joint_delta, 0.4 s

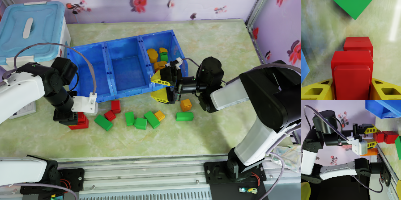R joints 20 99 29 69 -72 89, 253 -43 161, -3 100 0, -1 0 -100, 83. L joints -17 77 50 -61 0 71, 206 242 68, 3 -1 -100, -100 -4 -3, 31. Camera -106 -15 707, 50 -2 -87, -5 -100 0

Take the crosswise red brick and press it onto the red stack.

R500500500500500500499 L501496495480499501469
